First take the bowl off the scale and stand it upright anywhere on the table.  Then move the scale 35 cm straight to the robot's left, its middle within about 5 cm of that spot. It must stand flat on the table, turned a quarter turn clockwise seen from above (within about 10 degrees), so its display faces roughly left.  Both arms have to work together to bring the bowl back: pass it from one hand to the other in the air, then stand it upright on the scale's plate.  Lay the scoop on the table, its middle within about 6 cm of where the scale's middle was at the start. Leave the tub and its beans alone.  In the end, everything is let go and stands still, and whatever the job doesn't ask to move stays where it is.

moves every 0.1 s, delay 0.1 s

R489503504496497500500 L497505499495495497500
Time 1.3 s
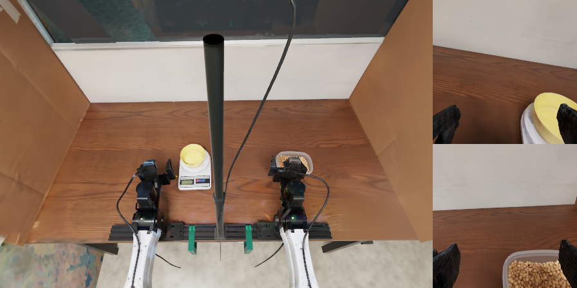C556 R573693363510507599600501490092 L442697362499511599599485503093

R477506509493493500500 L495510498490490494500
R468506513490491499493 L492510497488485492500
R467500513490492499493 L486501496490480491500
R477492511494495500500 L483491497495481492500
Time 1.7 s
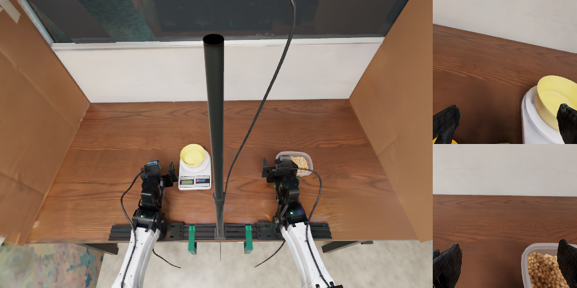C556 R563699366497520598600499503087 L444705361496527596598483509093

R477490512494496501494 L481491498496480492500
R472491515493495502494 L483493498494480491500
R474490514495495502500 L488493498495483492500
R473491515495495502495 L488493499496482492500
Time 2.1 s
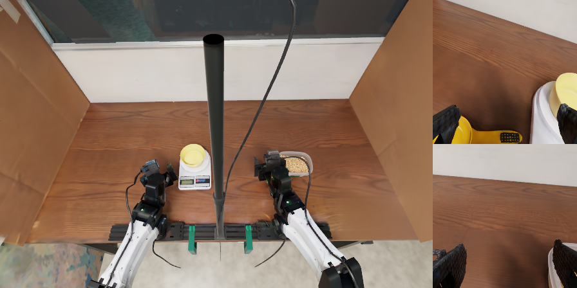C556 R553702369488533594599498513080 L440708359483540590594480527093

R469491516494493502495 L488493499495481491500
R471489515495494502500 L489492500496484492500
R468490515494493503495 L490492501497483491500
R463492516493490503495 L491494500496483491500
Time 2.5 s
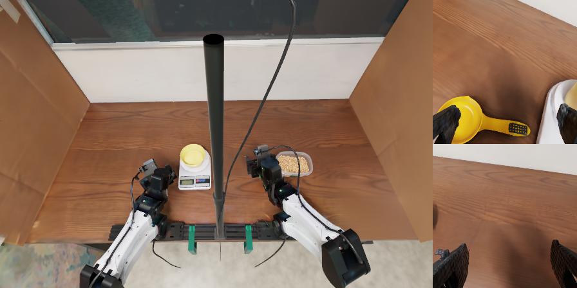C556 R545705372482544588598498521074 L438711358472551581588479543093

R466490515494491504500 L493494501497485492500
R464495514492490504495 L494494502497484491500
R459496515491489504495 L493495502496483491500
R463494514492490503500 L494494504497485492500
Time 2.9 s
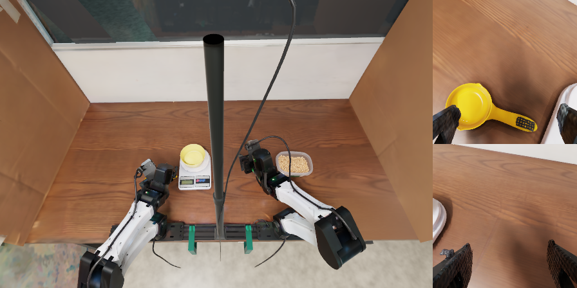C556 R535707376475554580595500530068 L436715356466562570580480557093

R461495513492489503494 L494495504497484492500
R458495514491488504494 L492496503495482491500
R462495514492490504500 L494496504496485492500
R460496513491489504495 L495497505496484491500
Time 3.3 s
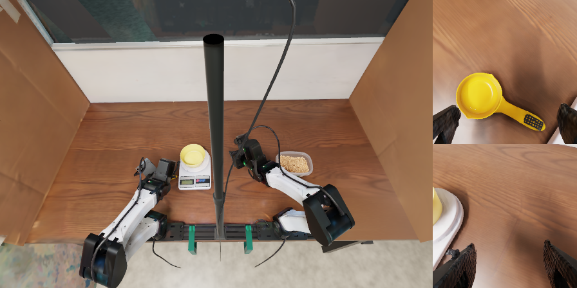C556 R524709380467564570592504540061 L434717354460572557570483570093

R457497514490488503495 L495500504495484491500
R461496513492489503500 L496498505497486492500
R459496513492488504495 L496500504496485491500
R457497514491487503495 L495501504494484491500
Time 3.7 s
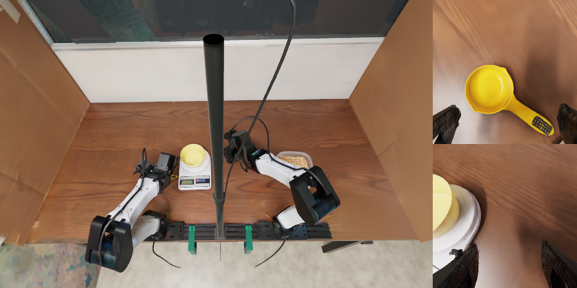C556 R514711384460572557587510548056 L433721353458580542558488581093

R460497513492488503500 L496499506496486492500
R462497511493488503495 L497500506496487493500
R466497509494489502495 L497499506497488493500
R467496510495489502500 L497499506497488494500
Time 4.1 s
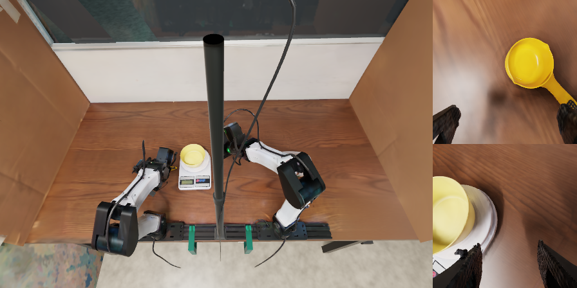C556 R504713387455578544582517554049 L431723352459587528546493588093

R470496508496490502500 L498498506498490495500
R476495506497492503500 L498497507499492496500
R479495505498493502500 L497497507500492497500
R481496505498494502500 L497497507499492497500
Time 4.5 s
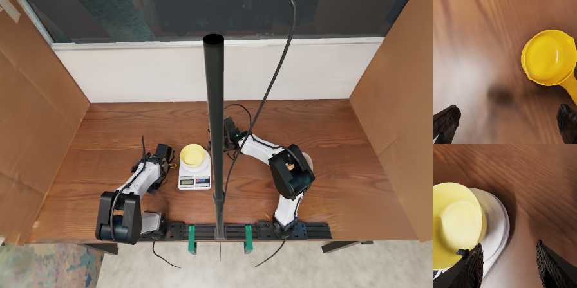C556 R498714390452580536579521558048 L431725352461590519539497592093

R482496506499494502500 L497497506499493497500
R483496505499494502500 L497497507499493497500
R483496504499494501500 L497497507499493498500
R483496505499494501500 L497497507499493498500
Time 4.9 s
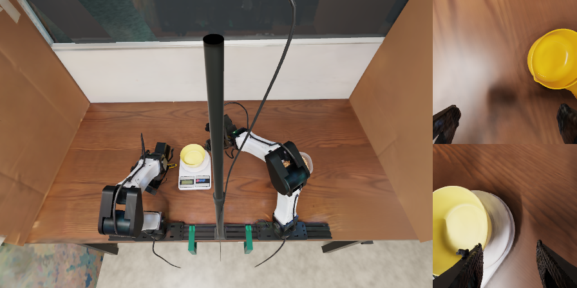C556 R495715391451581531577523560048 L430726351463592513534500594093

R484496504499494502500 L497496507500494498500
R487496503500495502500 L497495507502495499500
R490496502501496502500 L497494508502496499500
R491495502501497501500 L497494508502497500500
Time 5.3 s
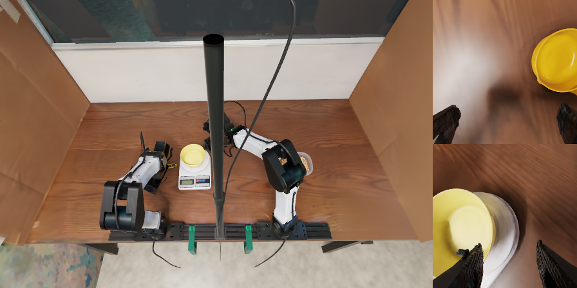C556 R493715391450582528575525561048 L430727351465593509530502595093

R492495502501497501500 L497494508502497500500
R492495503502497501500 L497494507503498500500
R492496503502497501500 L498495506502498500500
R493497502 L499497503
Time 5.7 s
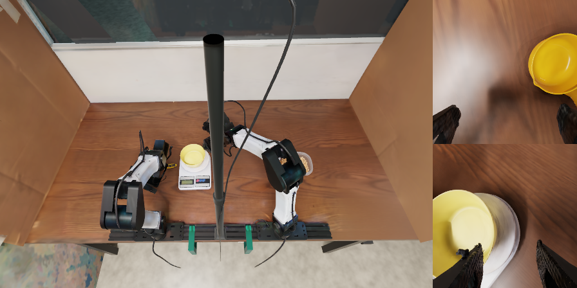C556 R492714391450582528574524562048 L430726352465593510529501596093

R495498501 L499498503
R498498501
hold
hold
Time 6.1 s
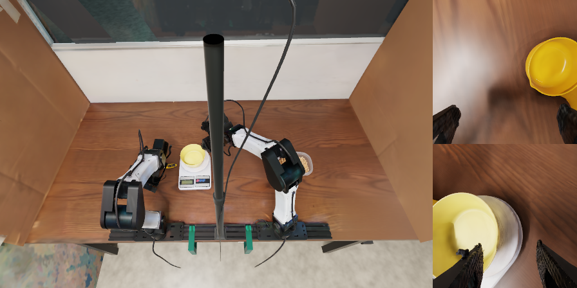C556 R491714392449581528573524564048 L430726353465593510528500596093

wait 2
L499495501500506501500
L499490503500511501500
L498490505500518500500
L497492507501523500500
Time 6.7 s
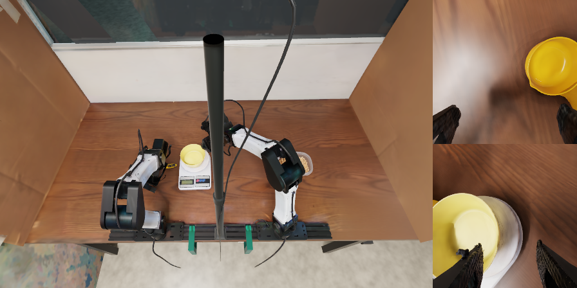C556 R490714392448581528573524564048 L429725353465593511532501595093

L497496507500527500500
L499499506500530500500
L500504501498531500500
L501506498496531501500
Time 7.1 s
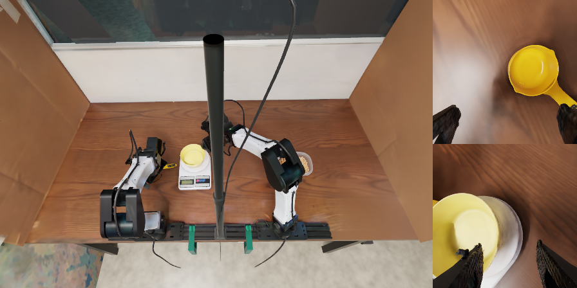C556 R490714392448581528573524564048 L427722357468592522552497586093

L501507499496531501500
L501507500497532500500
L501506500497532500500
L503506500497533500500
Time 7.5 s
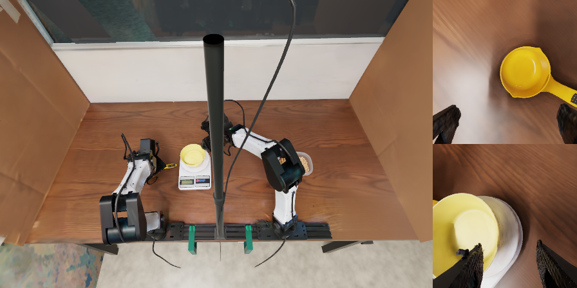C556 R490714392448581528573524564048 L425722359474593528572499570093

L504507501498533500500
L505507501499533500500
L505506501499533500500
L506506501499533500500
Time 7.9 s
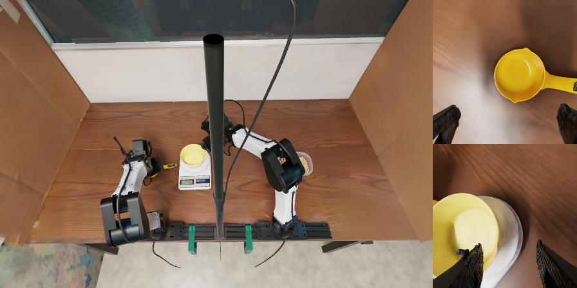C556 R490714392448581528573524564048 L424722360483593533588500548093

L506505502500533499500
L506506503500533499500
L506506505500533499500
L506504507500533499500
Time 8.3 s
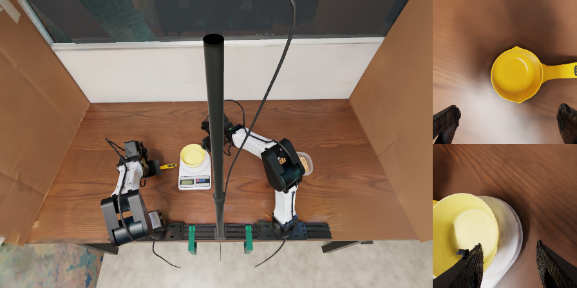C556 R490714392448581528573524564048 L422723361492594534597500523093

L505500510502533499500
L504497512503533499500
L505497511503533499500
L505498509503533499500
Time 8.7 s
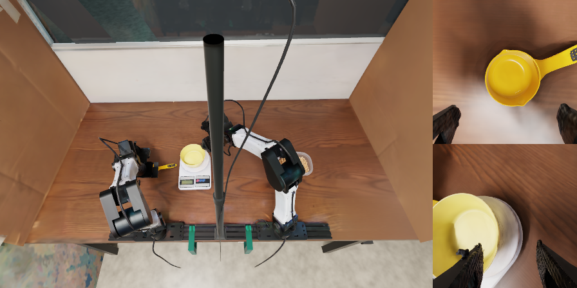C556 R490714392448581528573524564048 L422724362502594534600500496093

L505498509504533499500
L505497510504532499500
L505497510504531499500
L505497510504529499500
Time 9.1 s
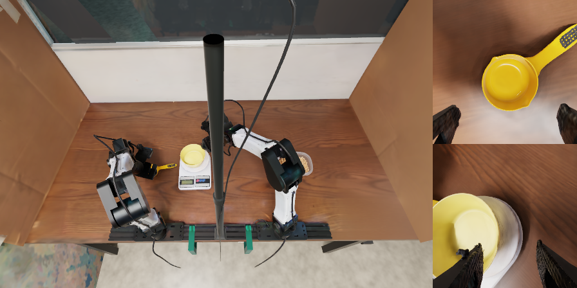C556 R490714392448581528573524564048 L421725364512594531595498469093

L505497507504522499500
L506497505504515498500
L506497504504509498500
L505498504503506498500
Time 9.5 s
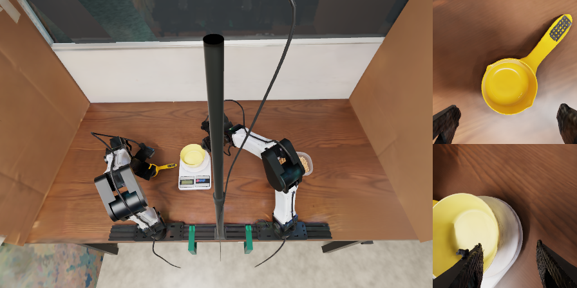C556 R490714392448581528573524564048 L421725365517594529588499452093

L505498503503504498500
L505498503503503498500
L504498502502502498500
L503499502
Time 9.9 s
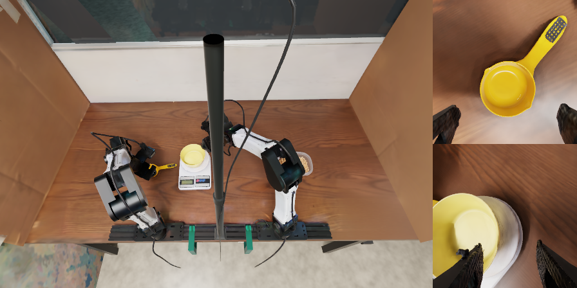C556 R490714392448581528573524564048 L421724366519594530586499449093

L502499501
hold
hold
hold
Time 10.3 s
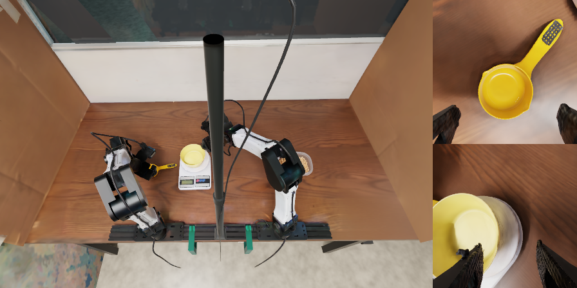C556 R490714392448581528573524564048 L422724366520593530586498448093

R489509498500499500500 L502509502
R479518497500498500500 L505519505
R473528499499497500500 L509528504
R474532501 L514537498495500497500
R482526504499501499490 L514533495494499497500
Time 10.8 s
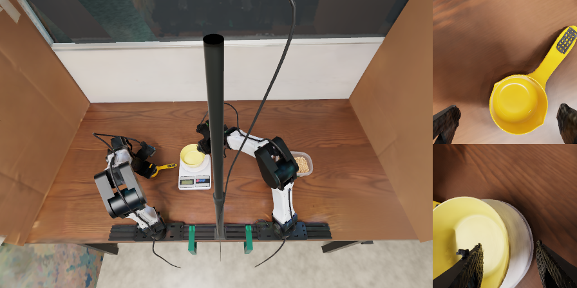C556 R484720392447581526570525567048 L421727371518592535585503448093

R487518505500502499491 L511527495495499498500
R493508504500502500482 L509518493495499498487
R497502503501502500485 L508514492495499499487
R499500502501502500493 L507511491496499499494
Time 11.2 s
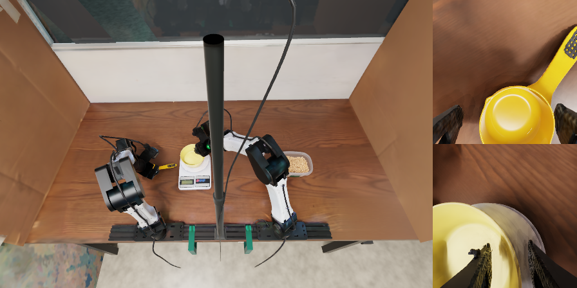C556 R480726392447581524570526567028 L422733372519592534585501448084

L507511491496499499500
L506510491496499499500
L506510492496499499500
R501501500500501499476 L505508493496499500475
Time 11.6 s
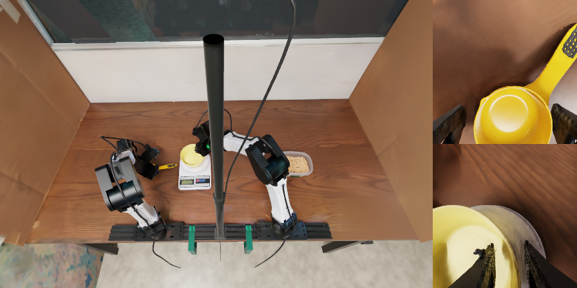C556 R479726393446581525570526567025 L423734371520592533586500448081

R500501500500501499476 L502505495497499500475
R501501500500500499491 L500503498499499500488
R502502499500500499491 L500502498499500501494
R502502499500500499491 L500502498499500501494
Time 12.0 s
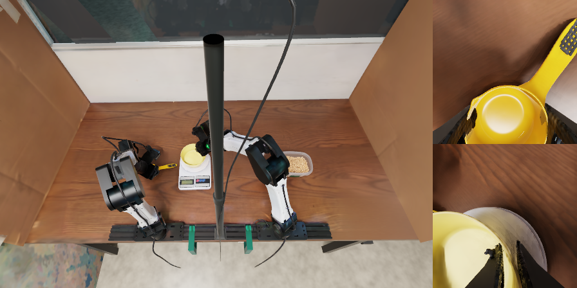C556 R479725393446580526570526566010 L424735370520593532586499449063

R502503499 L500502498499500501494
R502490499 L500487498499500500504
R502478499 L500472498
R501468500 L498460501
R498457503502500502492 L494448513507501503500
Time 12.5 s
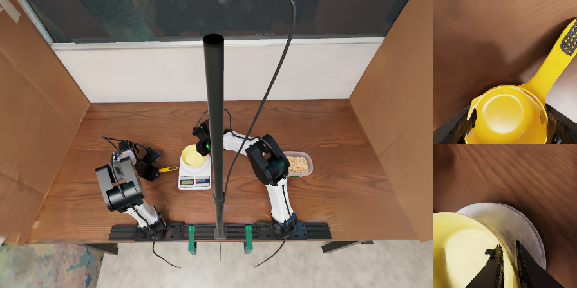C556 R480726392450583523572525565009 L426734365523594524586492450063

R494458505504499504492 L492456519509501504500
R493462505506499506492 L494470516508501503500
R495469503505499506492 L496481511506501502500
R496472501504499505492 L497484509506501502500
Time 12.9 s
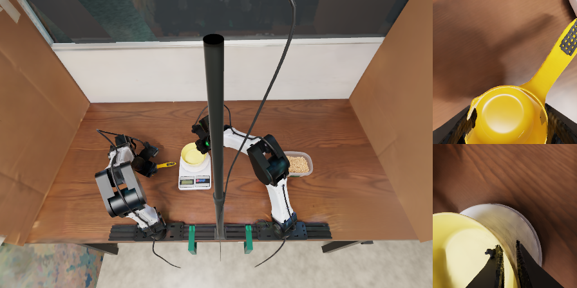C556 R480722393451584523573524564009 L425726367521594526586495450063

R496473501504499505492 L497483510506501502500
R496472501504499505492 L497484510506501501500
R496476501503499504492 L498485509505501501500
R497484500502499503492 L499490506504501501500
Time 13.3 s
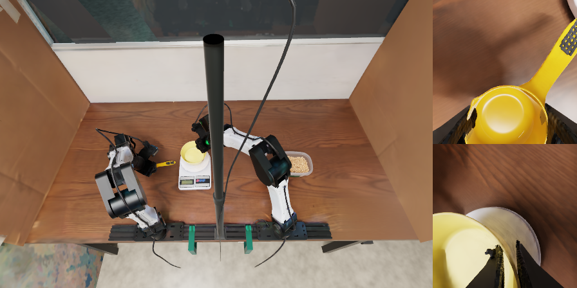C556 R480718393449582526572524565009 L424724368520594528586497449063

R498494500 L500495503
L501498502
R499502498
R499502498
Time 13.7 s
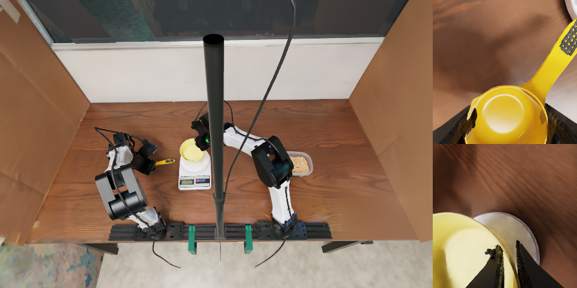C556 R480715393448581527572524565009 L424722369519593530586499449063

R499502499
R499502499
hold
hold
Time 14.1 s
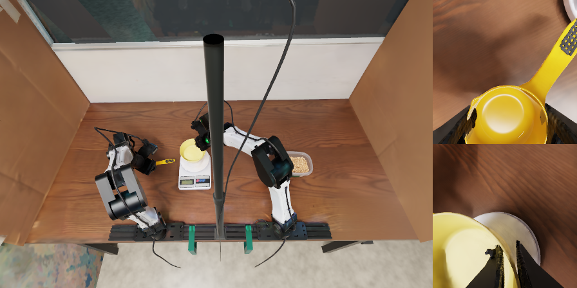C556 R480715393448581527571524566009 L424722369519593531586499449063

hold
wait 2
R510502510500503500492 L493501492500499500500
R520503520500505500492 L486501485500498500500
R527504528500508500492 L480502477500497500500
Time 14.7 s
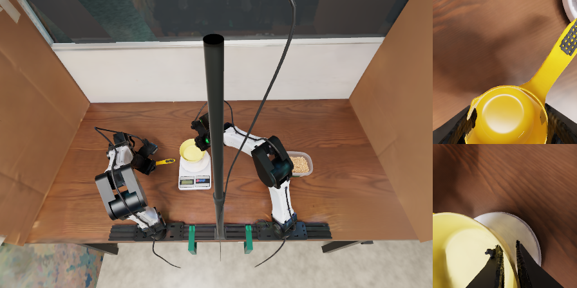C556 R480715393447581526571525565009 L424722369520593531586499448063

R535505535500510499492 L477504470499496499500
R535506537500510499492 L479508466498497499500
R524509525499506499492 L489510473497499498500
R524514524498506498492 L489510472497499498500
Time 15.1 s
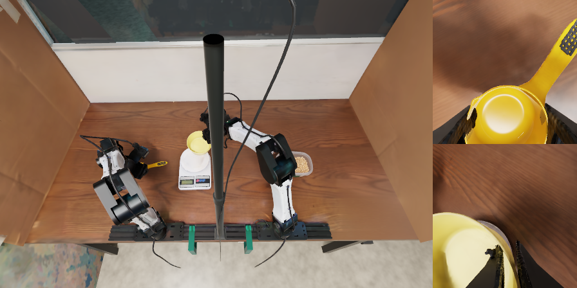C556 R489712404449579533577525558009 L415720363517593534588501453063

R527518525497507498492 L486510469497498498500
R533518531498509498492 L481511464498497498500
R527516524498507498492 L489510473498498498500
R526516524498507498492 L491510473498499498500
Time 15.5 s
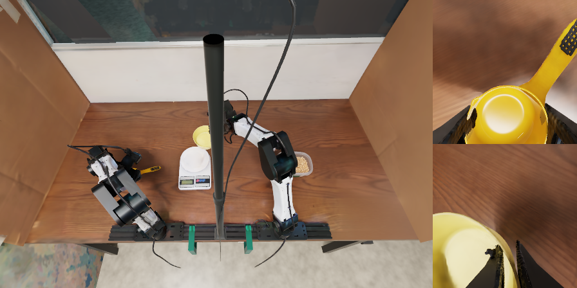C556 R497713412452580537581525552009 L408721356516593534590501456063

R527515527498507498492 L489509470498498497500
R533517532498509498492 L484510464498497497500
R528517524497507498492 L491510473498499497500
R527521523497507498492 L492511475498500497500
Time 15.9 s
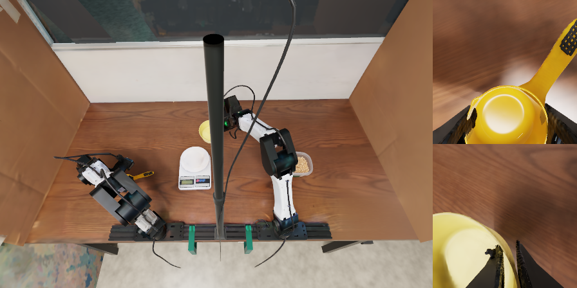C556 R504713420455579541585525546009 L402721349514593535591502459063

R527523525498507498492 L490513473498499497500
R532526530498509498492 L484515468498497496500
R533537529498509498492 L488522472498498496500
R529544525498508499492 L491528478498499496500
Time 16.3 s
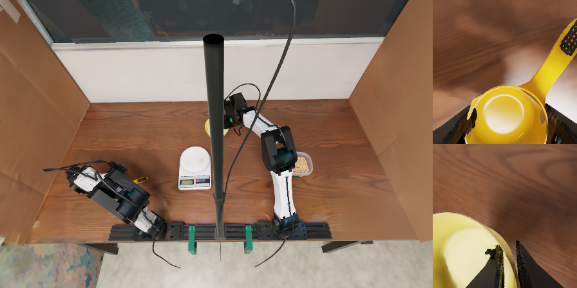C556 R511716428458580543588525540009 L396723341512593535592502462063

R522545517497506498492 L497527484499500496500
R516547509496505498492 L504529486498500495500
R512548505497504498492 L508530489498500495500
R510544501497503498492 L510528490498499495500
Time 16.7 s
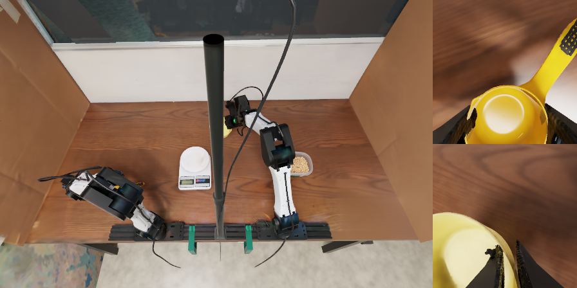C556 R516725434459579546590525537009 L392728339511593535592503461063

R512546495494503498492 L511526490498498494500
R513541493493503497492 L511520490498498494500
R513534493494503497492 L511516491498498494500
R512529494495503498528 L511513491498498494526
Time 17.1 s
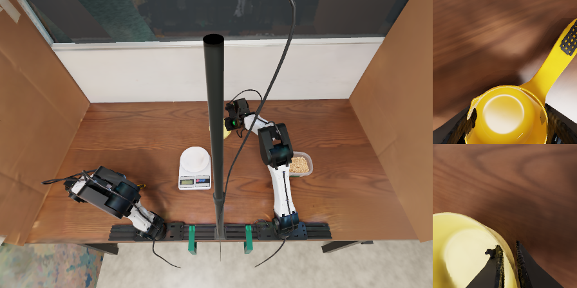C556 R515730435459578547590525537009 L392732338512593535592503461063

R512527494495503498528 L510512491498498495526
R512527494495503498519 L510512491498498495514
R513527494494503498500 L510512491498498495500
R511524495495503498500 L508509493498498495500
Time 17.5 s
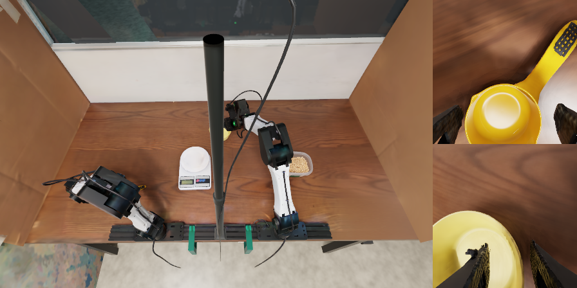C556 R516731435459579547590525536036 L393733337513593534592501461088

R507517496496502498500 L505506496499499497500
R506502493 L502489498
R507488491 L502473499
R512476485500501500506 L504455504500497501500
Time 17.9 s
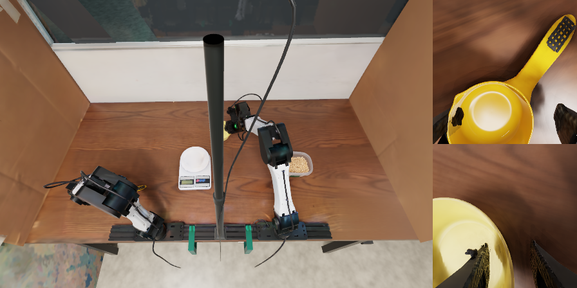C556 R518737433461581543591525534036 L396735335519593532592495462088

R516459483502501500506 L499440511502494506500
R515453486504500500505 L510453516501488507500
R510452493506500501500 L523472519499483505500
R505459497506499501500 L526487515498482501500
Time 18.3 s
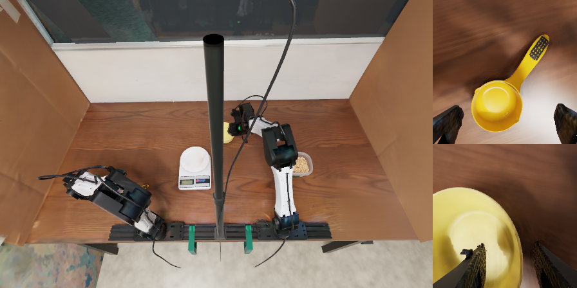C556 R524733427463583541592526531043 L400721337515593534594497467088

R501470498505498500500 L530497510495478498500
R500476499504498500500 L532499510495476498500
R499478500504498500500 L528499508495478498500
R499477501505498500500 L527498509495476499500
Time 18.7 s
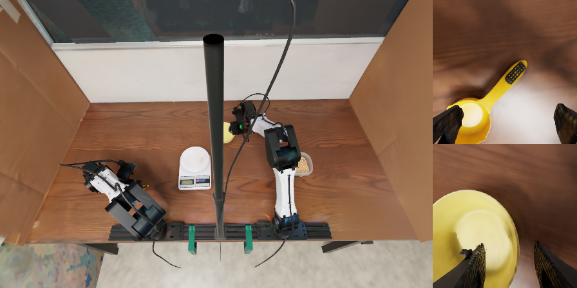C556 R525730426463583542592526530043 L412720342511594533598495481088

R499476501505498500500 L530499510495474499500
R499476501505498500500 L526498508496476500500
R499478502505498501500 L525498508496474500500
R499485502503499501500 L527499509495472500500
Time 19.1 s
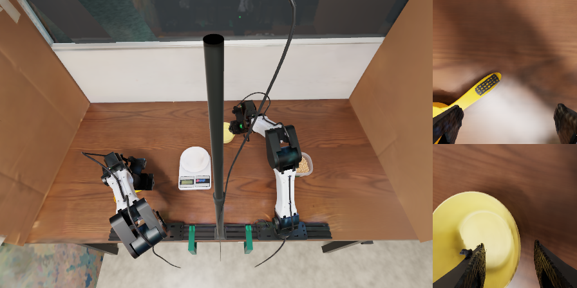C556 R525727426463582543591525532043 L423719346508595531600493496088

R499495500 L523499507496475500500
L523498508497472501500
L525498511497471502500
L522497510498474502500
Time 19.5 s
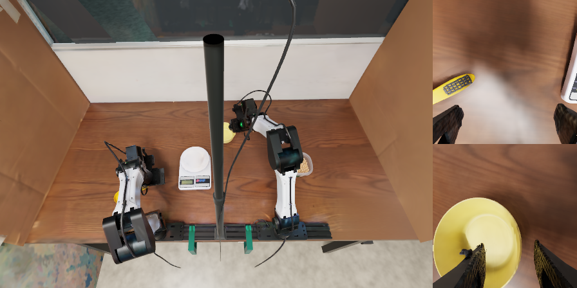C556 R524724426462581545591524533043 L435720349505596527599491513088

L521496512498472502500
L524493517500471503500
L521490519501475503500
L522488522503473503500
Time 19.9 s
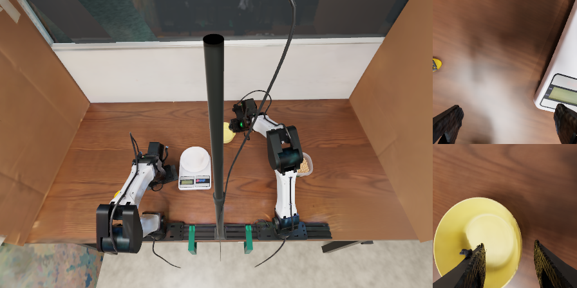C556 R524724426462581545591525533043 L446722350501598519594492532088

L526488523503472503500
L524489521503476503500
L525490520503475502495
L529490521502474502495
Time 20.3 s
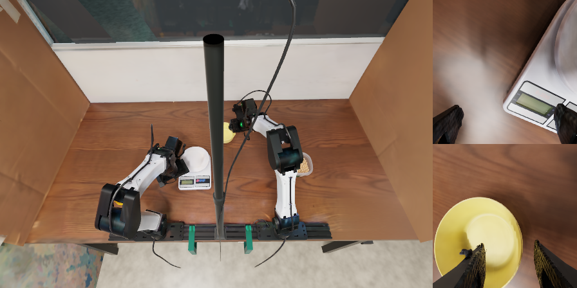C556 R524724426462581544591525533043 L456722355497599516586494550087

L526489519503477502500
L528490520503476502500
L531489520503475502500
L528491519503479502500
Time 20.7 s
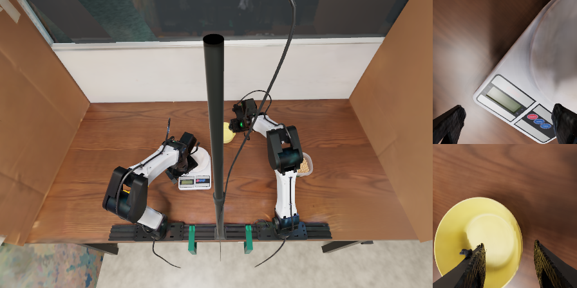C556 R524724426462581544591525533043 L466722359494599512575496566083

L530491519503478502500
L533491520502477502500
L531491519503480501500
L532492519503479501500
